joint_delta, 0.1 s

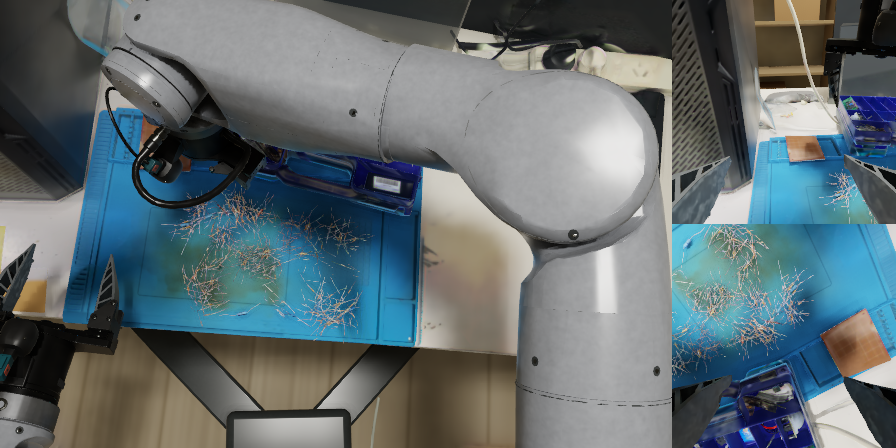R joints 12 -88 -23 -75 21 12 70, 417 82 131, 5 2 -100, 58 82 4, 82. L joints 159 -74 -105 -144 -19 1 -3, 289 227 147, 96 -13 -25, -14 -99 -1, 83. Camera 137 -16 858, 26 -6 -96, -2 -100 6

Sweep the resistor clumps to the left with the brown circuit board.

R473423484595468413498500
